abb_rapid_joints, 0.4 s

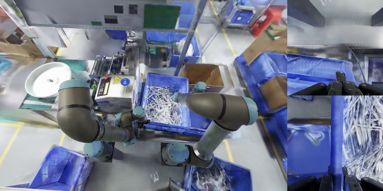R joints -97 -112 -126 -32 90 0, 449 -447 708, 0 0 -100, 10 100 1, 16. L joints 17 -82 147 -162 -90 -72, 230 -36 724, 3 -10 -99, 0 100 -10, 0. Camera -82 -46 1798, 48 2 -88, 5 -100 1
T_ROB_R: MoveAbsJ [-96.5,-112.2,-126.4,-31.5,89.8,-0.3], vmax, fine, tool0;
T_ROB_R: g_MoveTo 16.4;
T_ROB_L: MoveAbsJ [17.2,-82.0,147.1,-161.6,-90.5,-72.2], vmax, fine, tool0;
T_ROB_L: g_MoveTo 0.3;

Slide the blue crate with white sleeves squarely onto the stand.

T_ROB_R: MoveAbsJ [-95.2,-113.6,-123.5,-33.1,89.8,0.1], vmax, fine, tool0;
T_ROB_R: g_MoveTo 0.0;
T_ROB_L: MoveAbsJ [18.1,-80.9,144.1,-157.9,-89.3,-71.0], vmax, fine, tool0;
T_ROB_L: g_MoveTo 0.0;
